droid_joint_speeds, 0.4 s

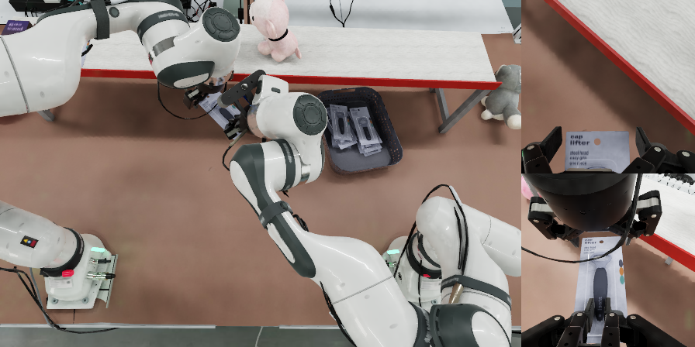R joints -28 -69 76 -127 80 128 -25, 306 29 337, 47 42 -77, 67 -74 0, 17. L joints -20 5 -37 -109 24 109 -107, 397 113 318, 26 21 -94, 68 -74 2, 89. Camera -165 -25 1075, 40 -2 -92, 0 -100 2

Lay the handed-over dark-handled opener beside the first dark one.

[0.00, 0.00, 0.00, 0.00, 0.00, 0.00, 0.00, 1.00, 0.00, 0.00, 0.00, 0.00, 0.00, -0.01, -0.02, 0.00]
